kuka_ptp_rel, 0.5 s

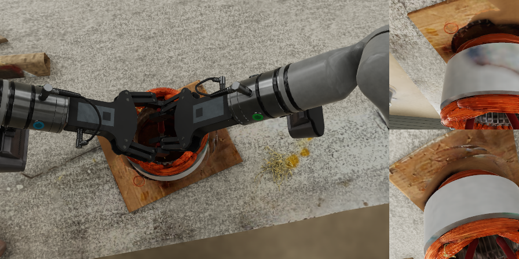R joints 60 96 -84 -73 -93 -89 -42, 371 51 134, -1 78 -62, -99 7 12, 32. L joints -54 -76 109 49 51 88 -286, 372 52 135, -12 -87 -49, 99 -7 -11, 65. Camera 215 13 777, 23 -2 -97, -8 -100 0

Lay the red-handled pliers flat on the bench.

R: PTP_REL {A1 -0.68, A2 0.09, A3 -0.02, A4 -0.66, A5 -0.22, A6 0.24, A7 -0.26}
R: GRIP(38.8)
L: PTP_REL {A1 0.13, A2 -0.31, A3 0.09, A4 -0.17, A5 0.16, A6 -0.14, A7 0.42}
L: GRIP(52.5)
